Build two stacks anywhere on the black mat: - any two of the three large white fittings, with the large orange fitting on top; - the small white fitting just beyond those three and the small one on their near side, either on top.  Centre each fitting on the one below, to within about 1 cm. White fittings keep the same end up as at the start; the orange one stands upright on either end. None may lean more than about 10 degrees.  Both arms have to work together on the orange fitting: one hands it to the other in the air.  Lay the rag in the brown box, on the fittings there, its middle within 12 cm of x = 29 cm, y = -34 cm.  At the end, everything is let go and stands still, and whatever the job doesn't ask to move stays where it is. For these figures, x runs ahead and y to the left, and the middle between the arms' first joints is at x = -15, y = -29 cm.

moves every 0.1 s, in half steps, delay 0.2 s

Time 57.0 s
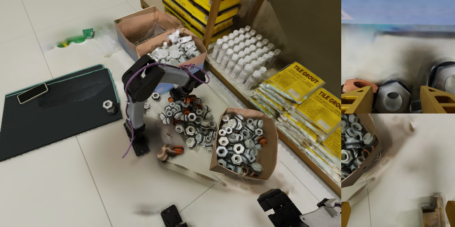C562 R576619236545587521546498411093 L510686381479588543586496551041

L496502500
hold
hold
hold
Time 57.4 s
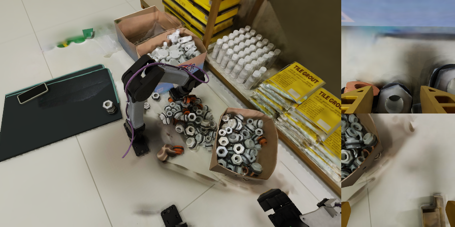C562 R576619236545587521546498411093 L510686381478588543586496551041

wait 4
L501500498498500499500
L502502497497500498500
L502504497495500497500
L503506495493500496500
L503506495492500495500
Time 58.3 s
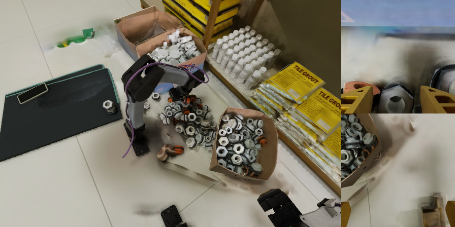C562 R576619236545587521546498411093 L509686381478588543586497551041

L504506493492500495500
L505506492492500495500
L505506492492502495500
L504504493493502496500
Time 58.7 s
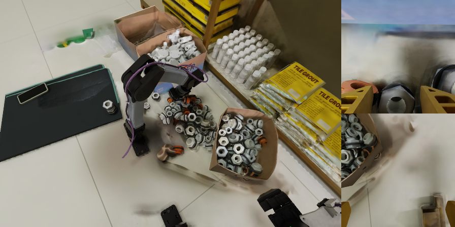C562 R576619236545587521546498411093 L509687381480589540586496551041

L503502495
L505502496
L505502496
L504500498
